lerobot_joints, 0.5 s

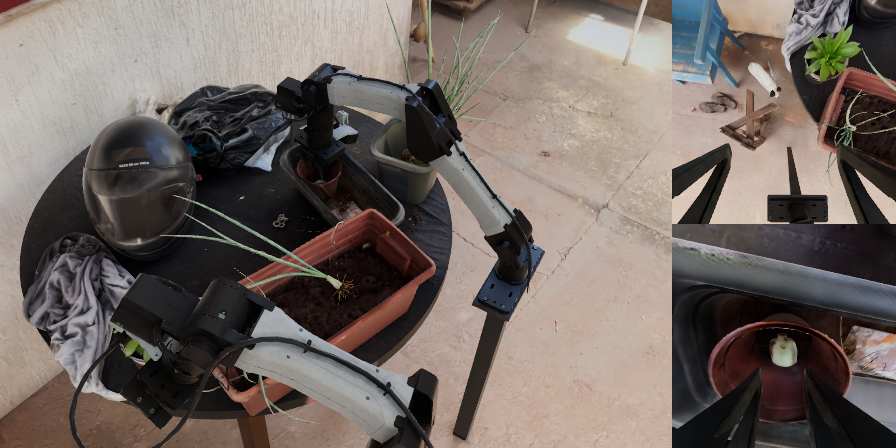R joints 1 138 130 -80 0 102, 479 -303 82, 5 0 -100, -98 20 -4, 39. L joints 12 78 99 -84 6 11, 279 355 310, 47 1 -88, 0 -100 -1, 98. Camera -146 610 1090, 36 -57 -73, -85 -53 0
{"right_j1.pos": 0.6, "right_j2.pos": 138.0, "right_j3.pos": 130.4, "right_j4.pos": -79.8, "right_j5.pos": -0.3, "right_j6.pos": 102.4, "right_grip.pos": 40, "left_j1.pos": 12.5, "left_j2.pos": 77.6, "left_j3.pos": 99.4, "left_j4.pos": -83.9, "left_j5.pos": 5.7, "left_j6.pos": 11.2, "left_grip.pos": 100}

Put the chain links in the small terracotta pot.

{"right_j1.pos": 3.3, "right_j2.pos": 136.3, "right_j3.pos": 138.9, "right_j4.pos": -85.5, "right_j5.pos": 3.5, "right_j6.pos": 82.8, "right_grip.pos": 39, "left_j1.pos": 12.5, "left_j2.pos": 77.6, "left_j3.pos": 99.4, "left_j4.pos": -83.9, "left_j5.pos": 5.7, "left_j6.pos": 11.2, "left_grip.pos": 100}
